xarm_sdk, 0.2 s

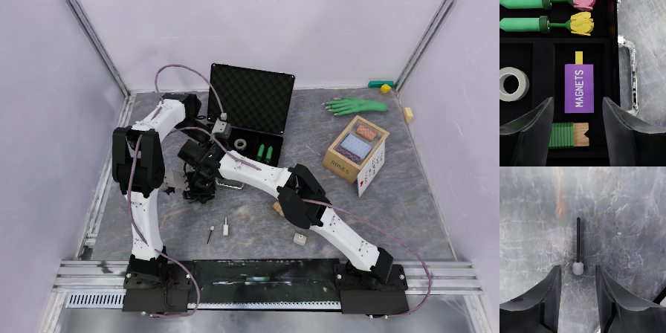R 247 206 29, -15 51 -85, 96 29 1, 33. L 382 124 83, -20 -78 -59, -97 24 1, 47. Camera -112 15 859, 49 3 -87, 1 -100 -3
right.set_servo_cartesian([247.0, 206.1, 29.3, 179.6, -32.3, 107.0])
right.set_gripper_position(306)
left.set_servo_cartesian([381.6, 124.5, 83.4, 178.8, -53.9, -102.8])
left.set_gripper_position(437)

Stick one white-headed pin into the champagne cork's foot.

right.set_servo_cartesian([247.9, 203.2, 18.8, 180.5, -31.5, 105.6])
right.set_gripper_position(303)
left.set_servo_cartesian([381.4, 124.5, 83.4, 178.9, -53.9, -103.0])
left.set_gripper_position(430)
